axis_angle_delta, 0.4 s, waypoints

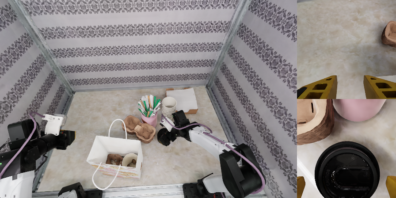R 293 -154 74, 32 41 -85, 73 -68 -5, 92. L 220 306 296, 69 -13 -71, -18 -98 0, 30. Camera -65 -38 849, 63 -2 -77, -5 -100 -2

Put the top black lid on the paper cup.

right position: 0.4 0.2 -1.0; rotation: 0.82 -0.57 -0.05 1.4; gripper: 9.3
left position: 0.0 0.0 0.0; gripper: 3.1
